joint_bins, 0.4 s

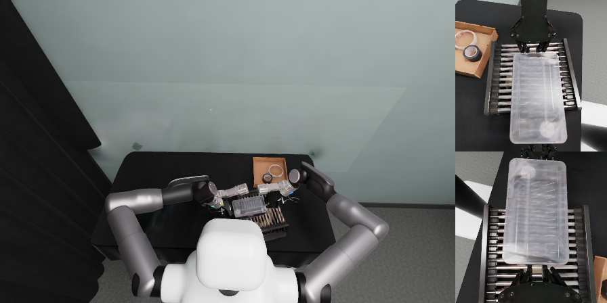R joints 94 53 -110 -87 38 5 64, 413 -174 148, -11 48 -87, 97 22 0, 15. L joints -89 38 102 -109 -79 47 -7, 372 -4 144, 13 -52 -85, -97 -25 1, 14. Camera -125 4 1234, 63 2 -78, 4 -100 1

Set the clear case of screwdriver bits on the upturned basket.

123 129 126 162 125 94 146 54 141 91 117 158 119 136 144 55
